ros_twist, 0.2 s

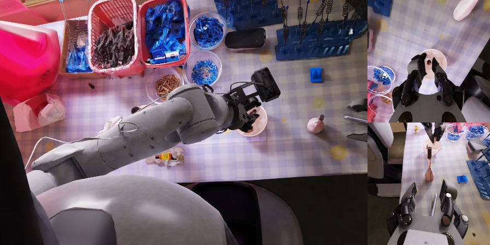R 279 -354 84, 3 91 -41, 100 -3 0, 61. L 307 -136 68, 20 -42 -89, -90 -44 0, 11. Camera 136 -181 861, 18 27 -95, 4 -96 -26

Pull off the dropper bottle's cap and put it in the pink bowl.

right_twist: {linear: {x: 0.002, y: 0.001, z: 0.000}, angular: {x: 0.00, y: 0.00, z: 0.00}}
right_gripper: {position: 0.062}
left_twist: {linear: {x: 0.001, y: 0.000, z: -0.021}, angular: {x: 0.00, y: 0.00, z: 0.00}}
left_gripper: {position: 0.000}
